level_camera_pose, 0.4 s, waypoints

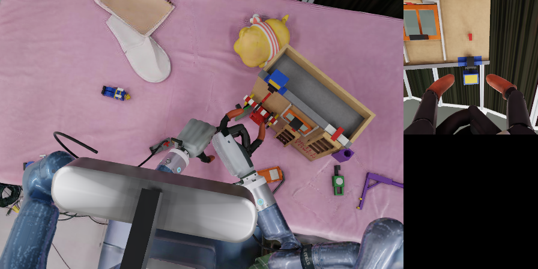R 111 818 189, 57 10 82, -82 -3 57, 46, tips 29 97 123, 23 135 140, 4 69 73, -14 77 67, -32 79 67. L 40 1033 154, 47 86 -19, 43 -3 90, 42, tips -17 90 123, -3 127 150, 7 71 81, 25 77 72, 45 80 77. Camera 1111, 0 98 18, 100 0 0
R528704297557510582418497557046t500500500i500500500m500500500r500500500l500500500 L510758288547586481543497590042t500500500i500500500m500500500r500500500l500500500

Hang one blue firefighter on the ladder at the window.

R516738280548518586413498549054 L489744293547587481543496590049
